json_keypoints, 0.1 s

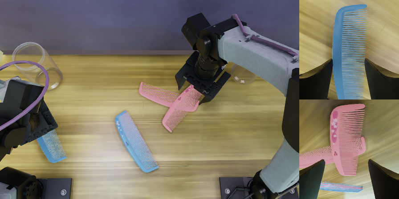R 279 -139 50, 0 -2 -100, -64 -77 1, 73. L 175 296 57, 43 25 -87, 49 -87 0, 53. Camera 2 -1 717, 36 -1 -93, -1 -100 1
{"right": {"points": [278.9, -136.9, 169.7, 308.6, -103.4, 49.0, 249.5, -174.9, 50.3]}, "left": {"points": [123.3, 265.7, 161.1, 193.3, 263.6, 57.0, 157.2, 327.6, 57.3]}}

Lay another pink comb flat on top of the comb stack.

{"right": {"points": [278.3, -132.5, 169.8, 308.3, -96.3, 50.0, 248.7, -167.4, 49.6]}, "left": {"points": [123.1, 265.6, 161.1, 190.5, 268.1, 57.0, 159.6, 322.9, 57.3]}}
